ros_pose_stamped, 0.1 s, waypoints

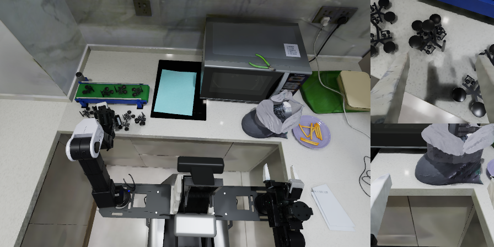R 117 -329 193, 100 -3 -3, -3 -100 -3, 101. L 367 426 99, 76 31 -57, 35 -93 -5, 65. Camera -105 49 970, 46 0 -89, 3 -100 2
right_pose: {position: {x: 0.1173, y: -0.3294, z: 0.1934}, orientation: {x: 0.717, y: -0.022, z: 0.697, w: 0.001}}
right_gripper: {position: 0.1010}
left_pose: {position: {x: 0.3674, y: 0.4259, z: 0.0987}, orientation: {x: -0.875, y: -0.149, z: -0.449, w: 0.103}}
left_gripper: {position: 0.0654}

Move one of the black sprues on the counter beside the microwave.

left_pose: {position: {x: 0.3749, y: 0.4251, z: 0.0903}, orientation: {x: -0.875, y: -0.160, z: -0.444, w: 0.110}}
left_gripper: {position: 0.0648}
